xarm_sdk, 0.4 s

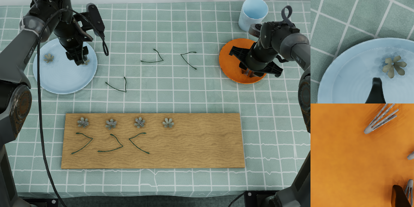R 386 -291 17, 7 -3 -100, -50 -86 0, 17. L 432 185 72, 5 -7 -100, -95 -32 -2, 43. Camera -2 10 847, 34 -3 -94, -3 -100 2
right.set_servo_cartesian([385.7, -290.6, 16.6, -179.7, -4.2, -30.4])
right.set_gripper_position(148)
left.set_servo_cartesian([431.6, 185.5, 72.5, -178.8, -4.6, -71.3])
left.set_gripper_position(362)

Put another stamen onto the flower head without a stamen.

right.set_servo_cartesian([385.6, -290.6, 16.6, -179.8, -4.2, -30.3])
right.set_gripper_position(160)
left.set_servo_cartesian([429.6, 186.5, 69.2, -179.5, -4.3, -71.1])
